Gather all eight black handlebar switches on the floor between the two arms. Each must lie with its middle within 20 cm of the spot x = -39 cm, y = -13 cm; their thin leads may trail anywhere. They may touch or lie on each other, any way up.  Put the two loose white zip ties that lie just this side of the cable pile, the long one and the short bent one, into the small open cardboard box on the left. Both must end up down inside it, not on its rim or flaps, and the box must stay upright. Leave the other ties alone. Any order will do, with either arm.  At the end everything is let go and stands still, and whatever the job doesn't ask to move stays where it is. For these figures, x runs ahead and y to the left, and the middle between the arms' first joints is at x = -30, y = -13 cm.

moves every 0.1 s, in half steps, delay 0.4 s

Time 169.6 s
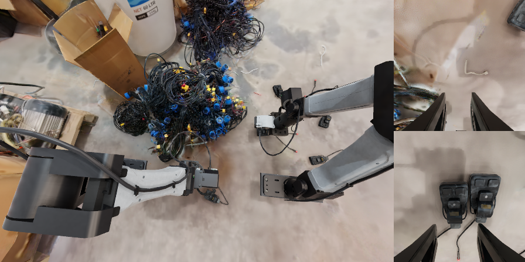C576 R585669291500600499509501600048 L489661240500600503494503400031

L500518490
L501518492
L503518490497502500500
L504516492
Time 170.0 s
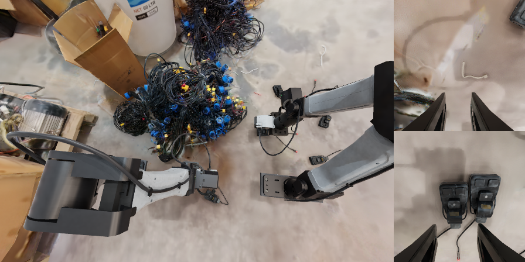C576 R585669291500600499509501600048 L489665239499600502494502400031

L504510492
L505504494
L506500495
L506500495
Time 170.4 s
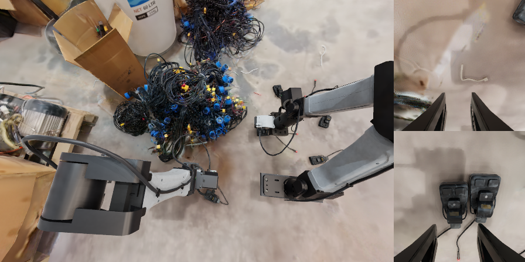C576 R585669291500600499509501600048 L488668238498600502494502400031

L506500495
L506500495
L505500496
L503500498
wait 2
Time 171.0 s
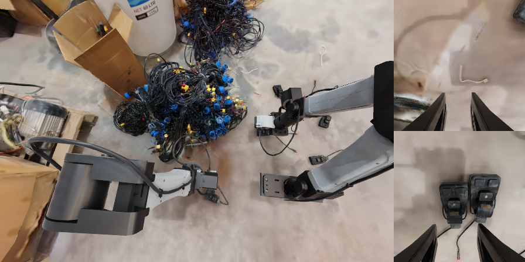C576 R585669291500600499509501600048 L489669237498600501493501400031

hold
R504522495500496500500 L498500497500484500500
R508544491502490499500 L496500495500470500500
R508554484497490500500 L492500493501456502500
R505552474492490499500 L488500494501448502500
R501532474492492499500 L486500495501444502500
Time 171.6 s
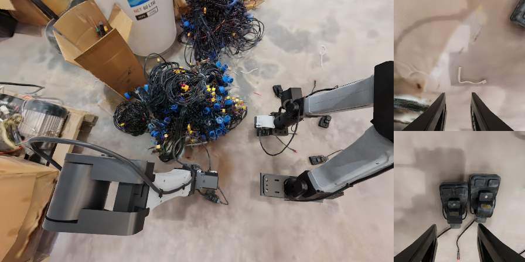C576 R585669291500600500509500600048 L489669237498600501494500400031

R500530473492494499500 L485500496501442502500
R500524473492494499500 L480500497501442502500
R500524470492494499500 L478500497501442502500
R500524470492494499500 L473500498501440504500
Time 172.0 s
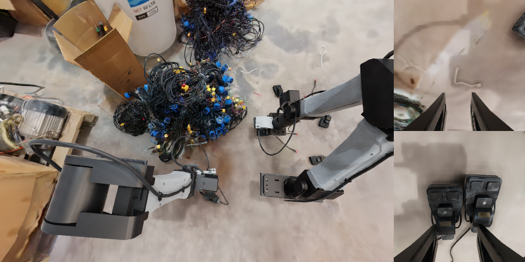C576 R586674293500600503506497600047 L489669235499600500515501401031

R500524470492496499500 L473498498501440504500
R500524470492496499460 L475498496501440502500
R498524471492496499460 L473498498501440502500
R498526457487496500475 L476496498501440502500
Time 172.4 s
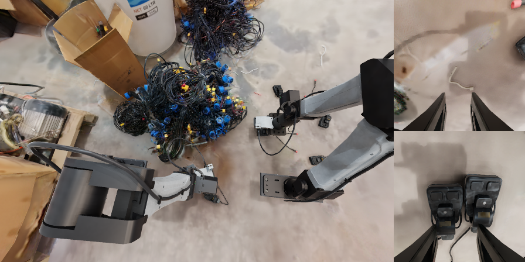C576 R586674293500600503506497600047 L489669234499600500538501407031

R498526444482498499491 L477494500501440502500
R497524435480500500500 L480492497501442502500
R498518437480500500500 L480492497501442502500
R497514442483500500500 L480490497502442499500
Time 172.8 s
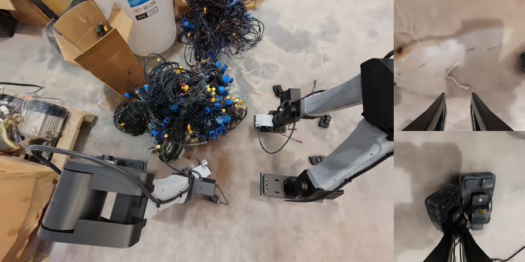C576 R587674297500600508504492600006 L487670233499600500562501421031

R497514442483500500500 L479490498502440499500
R497516442483500500500 L480490497502440499500
R498514444483500500500 L486488498502440499500
R498514444483500500500 L487510500502448499500
